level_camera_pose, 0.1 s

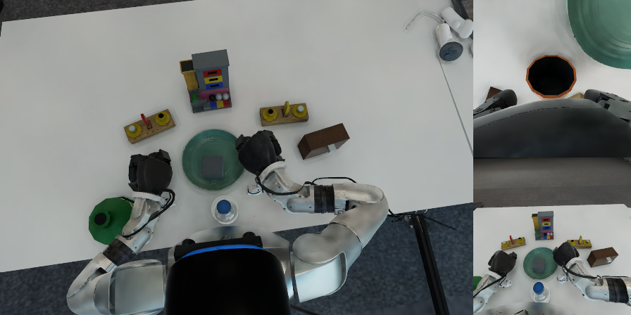R 69 665 220, 28 88 38, -81 0 58, 71, tips -28 41 122, -28 125 123, -53 48 55. L -249 695 181, -56 74 36, 55 1 83, 53, tips 28 50 122, 32 119 119, 58 47 55. Camera 725, 0 96 29, 100 0 0
R517666305528588538419500558071t500500500i500500500m500500500 L438674295444574536555501583053t500500500i500500500m500500500

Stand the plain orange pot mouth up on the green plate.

R517666305528588538419500558078t500501500i500499500 L438668296444575537555500583033
